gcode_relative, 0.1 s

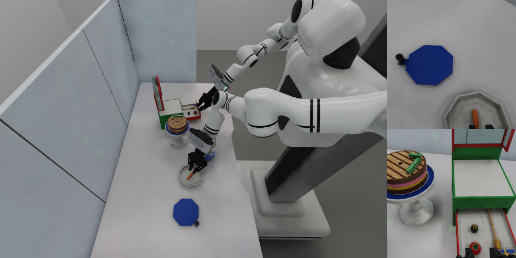R 346 -248 92, 63 14 -76, 23 -97 1, 28. L 378 92 45, 33 38 -87, 75 -66 0, 17. Camera 375 431 730, 0 -64 -77, -100 -1 0

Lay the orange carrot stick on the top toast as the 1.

T1 G91 G1 X0.0 Y0.0 Z0.0 A0.0 B0.0 C0.0 S28.6
T2 G91 G1 X2.1 Y2.4 Z-2.5 A0.0 B0.0 C0.0 S17.5
